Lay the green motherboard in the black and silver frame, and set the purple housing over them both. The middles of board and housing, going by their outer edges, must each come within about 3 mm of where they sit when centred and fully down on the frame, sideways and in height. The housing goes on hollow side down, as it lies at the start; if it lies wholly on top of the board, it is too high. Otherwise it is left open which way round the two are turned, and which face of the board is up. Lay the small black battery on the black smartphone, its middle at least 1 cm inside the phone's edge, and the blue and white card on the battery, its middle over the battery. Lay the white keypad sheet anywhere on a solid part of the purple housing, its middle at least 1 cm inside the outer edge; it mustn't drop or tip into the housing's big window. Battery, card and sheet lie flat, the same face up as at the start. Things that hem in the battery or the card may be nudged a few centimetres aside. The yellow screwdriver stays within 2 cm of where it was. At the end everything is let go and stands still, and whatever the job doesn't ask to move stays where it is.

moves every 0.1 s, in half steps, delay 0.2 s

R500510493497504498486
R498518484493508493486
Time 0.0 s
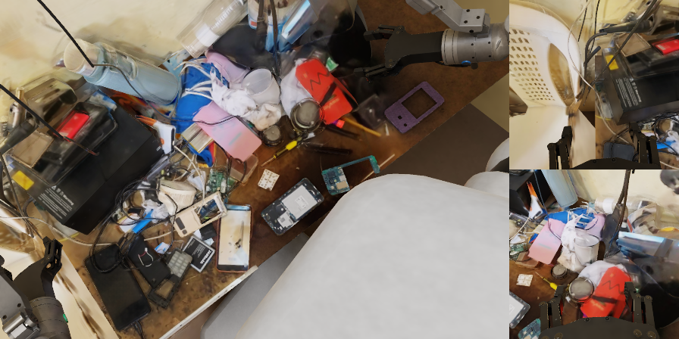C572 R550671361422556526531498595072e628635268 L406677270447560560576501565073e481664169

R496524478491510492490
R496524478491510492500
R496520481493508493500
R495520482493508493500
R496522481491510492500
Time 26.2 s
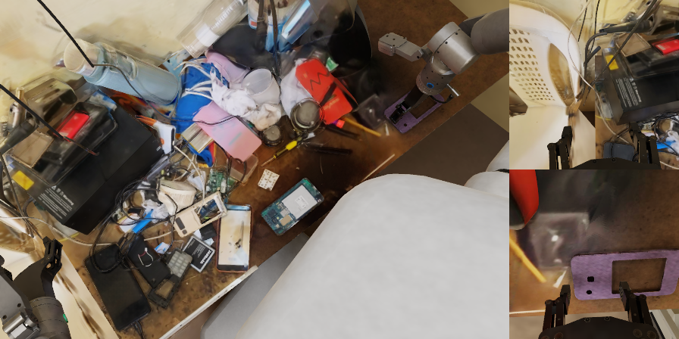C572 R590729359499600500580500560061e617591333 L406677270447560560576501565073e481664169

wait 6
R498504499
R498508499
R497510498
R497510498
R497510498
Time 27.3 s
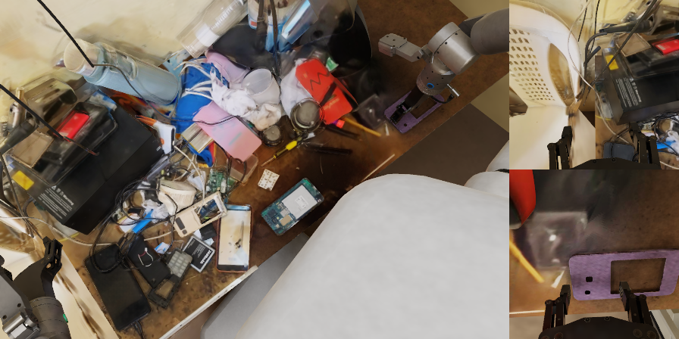C572 R590730359500600500580500560061e616592333 L406677270447560560576501565073e481664169

R497510498
R498506499
R498506499
R500508500
R500512500
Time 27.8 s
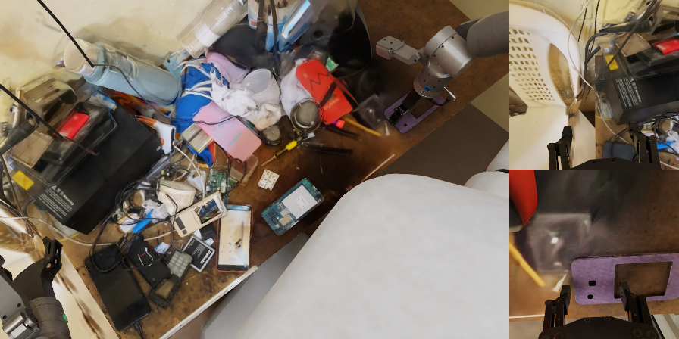C572 R590732358500600500580500561061e616593334 L406677270447560560576501565073e481664169

R500512500
R498510499
R499504497
hold
hold
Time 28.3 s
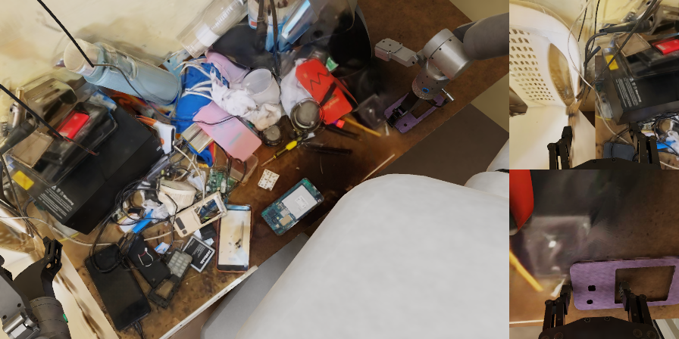C572 R590734358500600500580500561061e615595334 L406677270447560560576501565073e481664169

hold
R498502499500500500484
R498502499500500500484
R500500500500500500490
R500500500500500500494
R500500500500500500494
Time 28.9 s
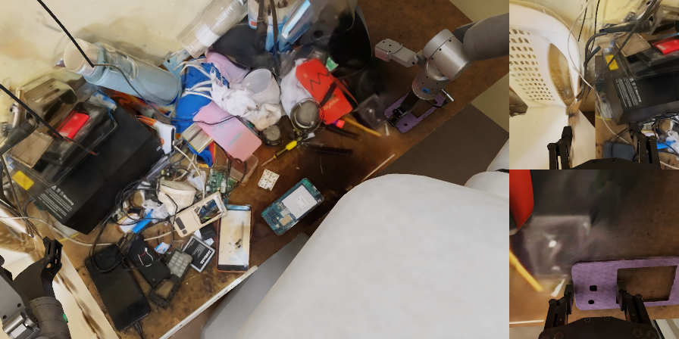C572 R590734358500600500580500561052e615595334 L406677270447560560576501565073e481664169

R500500500500500500494
R500500500500500500504
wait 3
R498488499
R498476499
R497474501
R490482500
R486488495
R481492489
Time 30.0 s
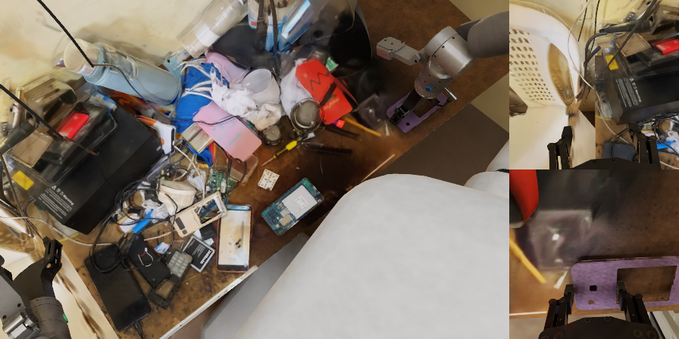C572 R590731357500600500580500560052e616592333 L406677270447560560576501565073e481664169

R476494486
R472496484
R471498485
R471498485
R470498484
